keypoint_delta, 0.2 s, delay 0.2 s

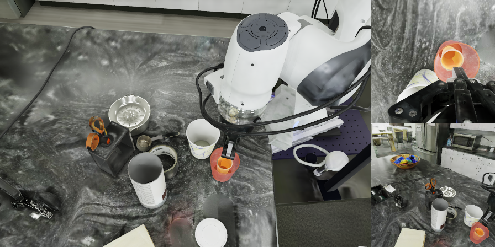R 103 591 317, 0 100 0, -28 0 -96, 0. Camera 722, 0 83 55, 100 0 0

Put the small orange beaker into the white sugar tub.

R499546499501500502501501502
